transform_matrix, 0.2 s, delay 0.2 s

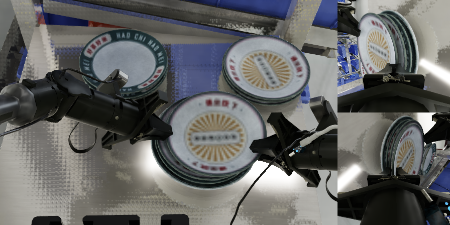R 272 -210 81, 40 63 -66, 35 56 75, 8. L 312 -33 78, 12 -76 -64, -11 63 -77, 0. Camera -126 -13 762, 57 -4 -82, -1 -100 4
right matrix: -0.848 0.346 0.402 0.272 0.530 0.565 0.632 -0.210 -0.008 0.749 -0.662 0.081; gripper: 0.008
left matrix: -0.986 -0.112 0.120 0.312 -0.164 0.627 -0.761 -0.033 0.009 -0.771 -0.637 0.078; gripper: 0.000

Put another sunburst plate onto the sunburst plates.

right matrix: -0.825 0.353 0.441 0.284 0.565 0.499 0.657 -0.225 0.012 0.791 -0.612 0.127; gripper: 0.000
left matrix: -0.986 -0.122 0.114 0.311 -0.166 0.646 -0.745 -0.030 0.018 -0.754 -0.657 0.069
